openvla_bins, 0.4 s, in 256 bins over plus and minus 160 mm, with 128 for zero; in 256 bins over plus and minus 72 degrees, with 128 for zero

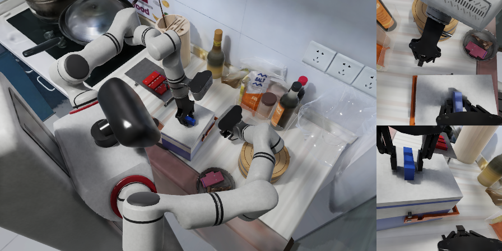R 143 -1 1091, -27 -13 95, 68 -73 9, 0. L -1 -23 1013, 18 62 77, -53 72 -45, 32. Camera 978, 0 -54 -84

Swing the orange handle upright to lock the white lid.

124 128 135 128 128 128 0 117 105 116 129 127 129 135
